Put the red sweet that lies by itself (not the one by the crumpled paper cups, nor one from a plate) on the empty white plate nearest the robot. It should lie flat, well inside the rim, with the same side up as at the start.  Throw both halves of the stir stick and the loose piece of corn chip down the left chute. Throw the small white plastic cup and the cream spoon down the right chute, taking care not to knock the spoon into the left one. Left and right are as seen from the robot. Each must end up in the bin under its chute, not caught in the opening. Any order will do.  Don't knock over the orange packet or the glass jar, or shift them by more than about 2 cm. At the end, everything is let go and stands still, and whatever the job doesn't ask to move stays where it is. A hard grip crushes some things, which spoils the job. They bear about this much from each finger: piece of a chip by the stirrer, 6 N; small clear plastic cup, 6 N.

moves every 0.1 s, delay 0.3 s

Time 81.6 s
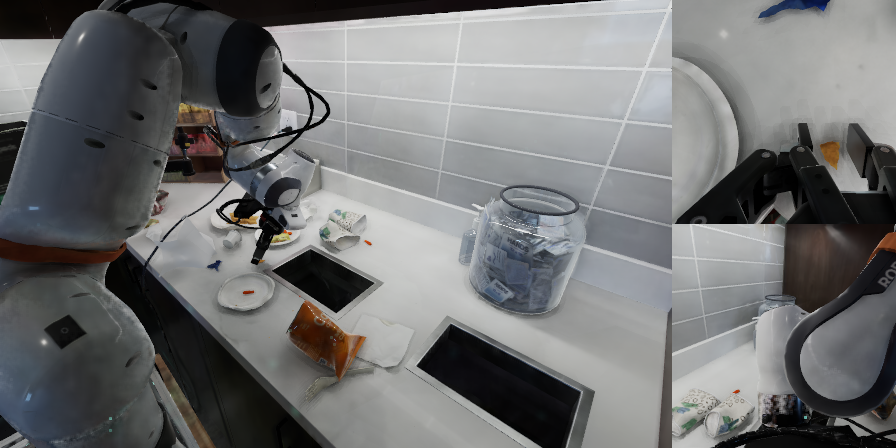C529 R441639452454589501504501600032e460502363

R500503501
R500505501
R500507500
R500509500
R500509500
R500508499
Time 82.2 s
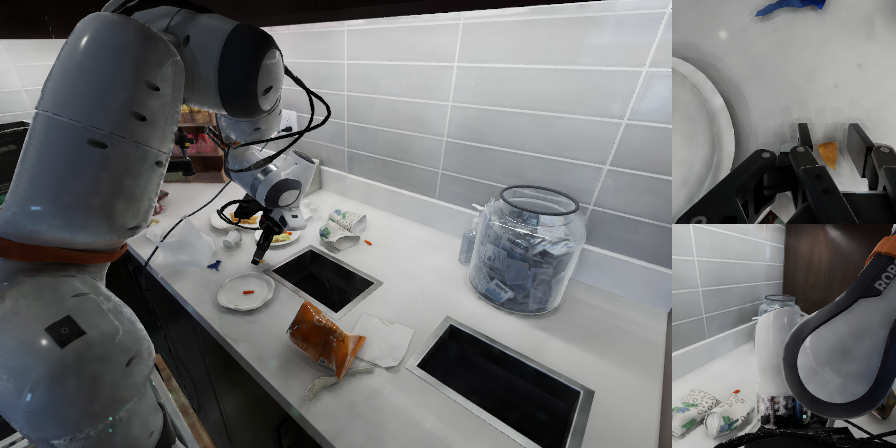C529 R441640453454589501504500600032e460503364

R500508499
R500500500
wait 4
R501502498
R501503497
R501503497500500500481
R501503497500500500481
R501503497500500500484
R500504497500500500494
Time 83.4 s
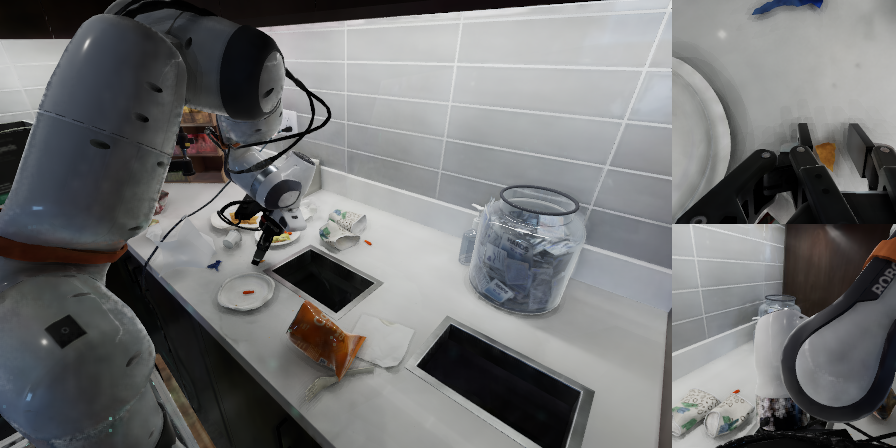C529 R441640453454589502504500600029e460503364

R500504496
R500504496
R500504496
R500504496
R500504496
R500504496
R500504496
R500504496
R500504496
R500504496
R500504496
R500501496
R500498496
R500493496
R500489496
R502483496
R504477496
R504477495
R503478495
R501482493
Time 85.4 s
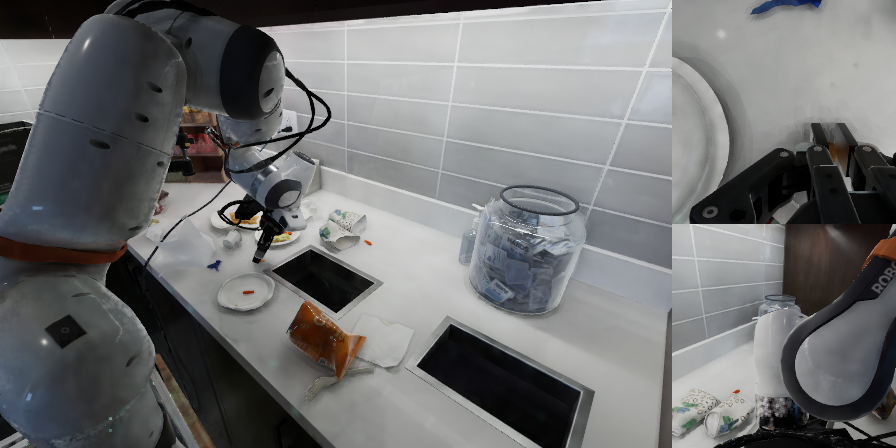C529 R441640454454589502504500600014e460503364

R500485492
R500486492
R500486492
R500487493
R500490495
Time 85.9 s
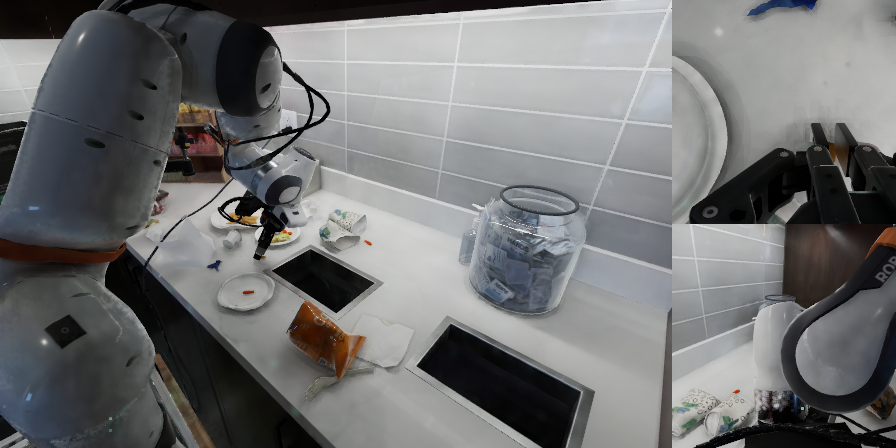C529 R442638454455589502503499600014e460502363

R498495497
R498499498
R498501500
R499502501
R500502502
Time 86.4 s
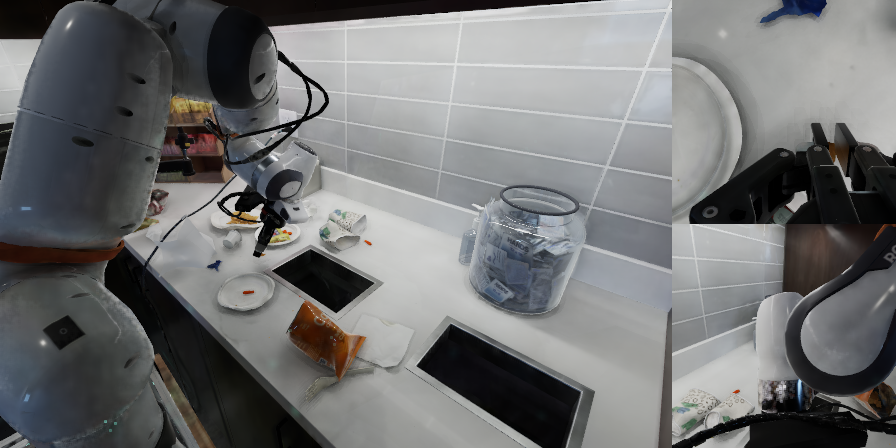C529 R443634452455589502503500600014e459499361

R500501503
R500502503
R500502503
R500502503
R500502503
R500502503
R500502503
R500502503
R500502503
R500502503
R500501503
R501501502
R501500502
hold
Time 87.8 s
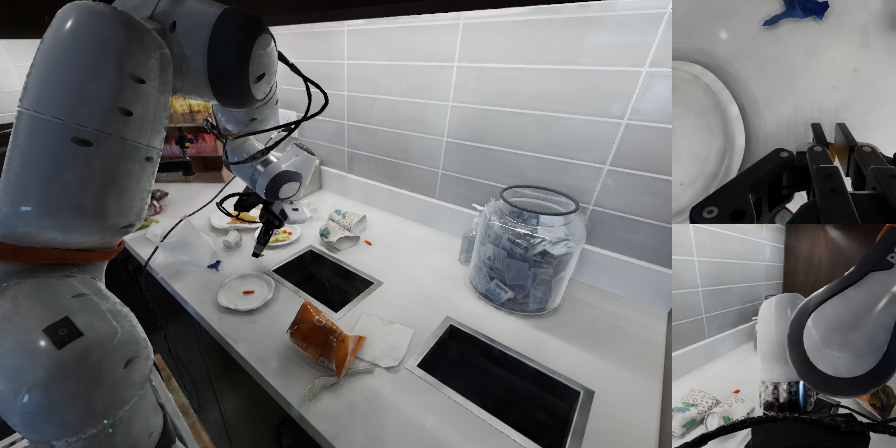C529 R442634452454589501504500600014e459499361

hold
hold
hold
hold
R506499498
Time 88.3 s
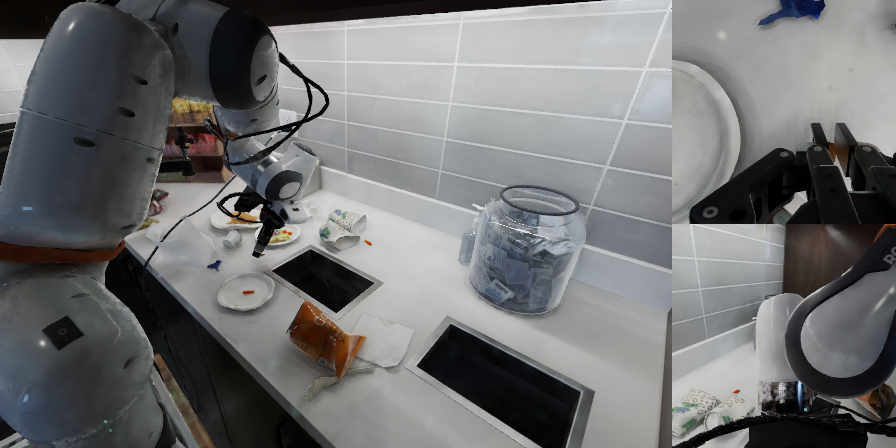C529 R442634453454589502504500600014e460500361

R513498496499501500500
R524497494499502501500
R533496492
R543496488499502502500
R550495486500502503500
R556497485500502503500
R558498484500503504500
R552500486500502504500
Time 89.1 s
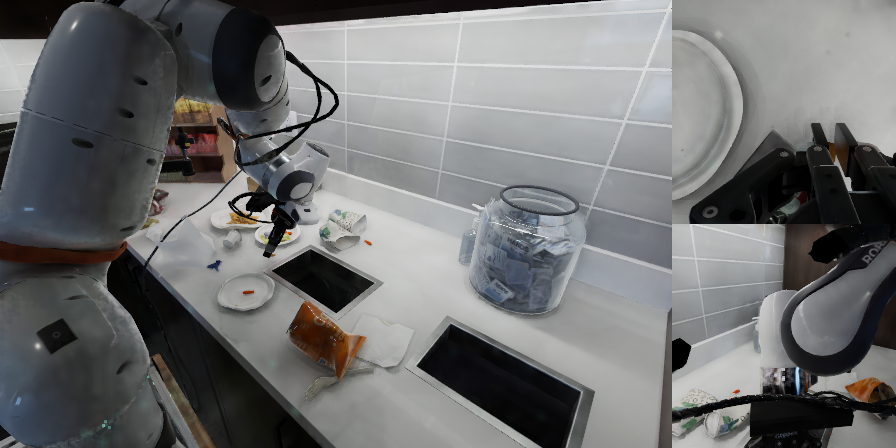C529 R452634451454589504509500600014e462500360

R546502488500502504500
R534503492501501504500
R525502494501500503500
R513501497501499503540
R505499498500498503540
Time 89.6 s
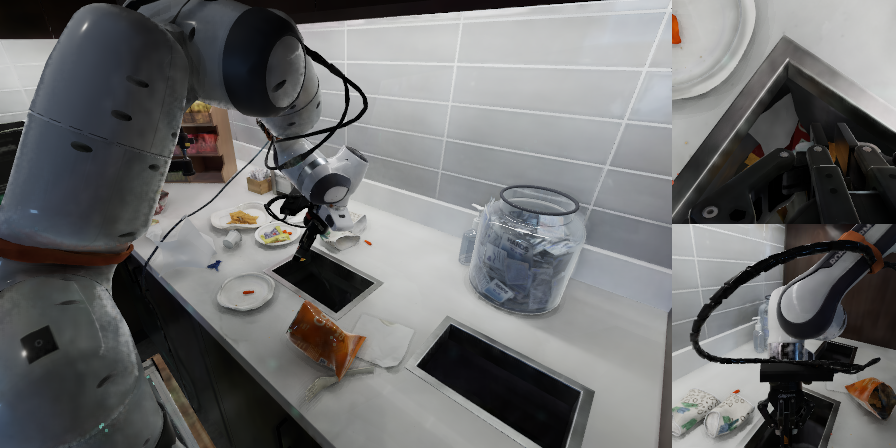C529 R475634446453588507515501599014e469501356

R500498499500497502540
R498497499500497502540
R498497498500497502532
R498498498500497502523
R499499498500498501514
